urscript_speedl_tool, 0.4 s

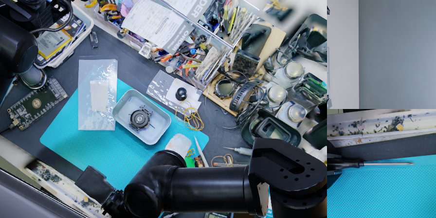R -65 991 -76, 0 100 0, 61 0 79, 18. L -111 780 455, 59 30 75, 79 -2 -61, 107. Camera 1010, 0 99 16, 100 0 0

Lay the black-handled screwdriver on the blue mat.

speedl(in_tool([0.001, -0.001, -0.059, 0.00, 0.00, 0.00]), a=5) # right
rq_move(240) # right
speedl(in_tool([0.000, 0.000, 0.000, 0.00, 0.00, 0.00]), a=5) # left
rq_move(0) # left
